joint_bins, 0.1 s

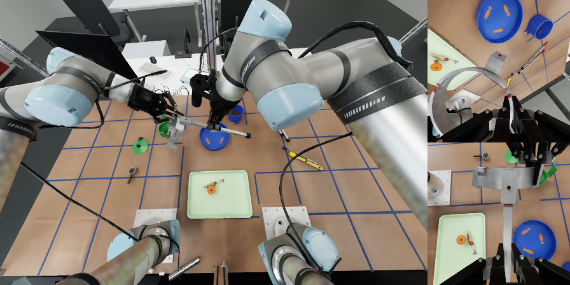R joints 109 -89 81 -89 -68 -67, 428 11 423, -1 37 -93, 100 -5 -3, 13. L joints -80 -87 -90 -102 46 -42, 483 129 424, 0 -71 -71, 82 -40 41, 6. Camera 182 -19 813, 41 4 -91, -2 -100 -5

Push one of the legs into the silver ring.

128 128 128 128 128 128 0 128 128 128 128 128 128 0
